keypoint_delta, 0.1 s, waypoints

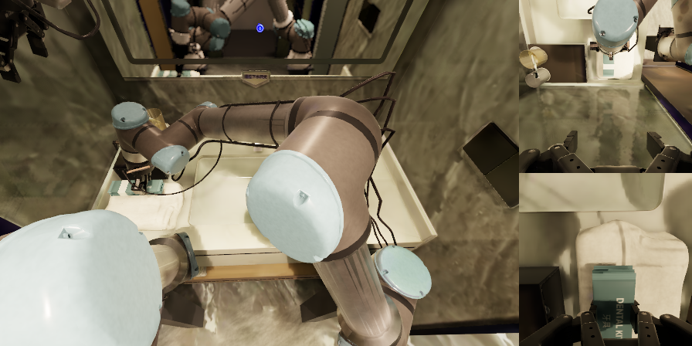R -370 637 414, -26 97 -1, 4 0 -100, 42. L -433 228 413, -37 93 -1, 5 0 -100, 88. Camera 751, 2 80 60, 100 -2 0

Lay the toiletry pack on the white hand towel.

R500511500501499460498499540 L499500500503502500500501499
